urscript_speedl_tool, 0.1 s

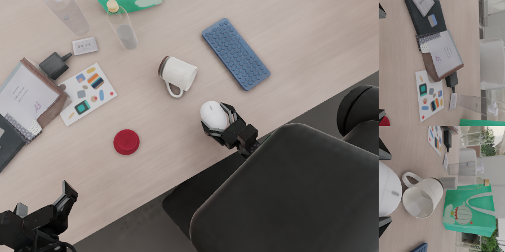R 72 761 172, -65 23 72, 74 0 67, 74. L -357 626 -51, -38 58 72, 89 2 46, 107. Camera 833, 0 99 17, 100 0 0

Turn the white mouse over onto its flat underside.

speedl(in_tool([-0.012, -0.094, -0.084, 0.60, 0.19, -0.09]), a=5) # right
rq_move(174) # right
speedl(in_tool([0.000, 0.000, 0.000, 0.00, 0.00, 0.00]), a=5) # left
rq_move(0) # left
